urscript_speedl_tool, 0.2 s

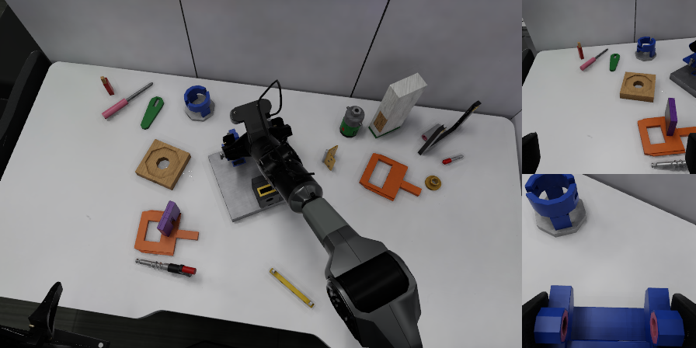R -27 767 419, -27 69 67, 93 1 37, 80. L -350 594 73, 13 46 88, 98 7 -18, 100. Camera 870, 0 92 38, 100 0 0

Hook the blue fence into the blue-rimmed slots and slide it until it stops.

speedl(in_tool([0.000, 0.002, 0.003, 0.00, 0.00, 0.00]), a=5) # right
rq_move(156) # right
speedl(in_tool([0.000, 0.000, 0.000, 0.00, 0.00, 0.00]), a=5) # left
rq_move(0) # left
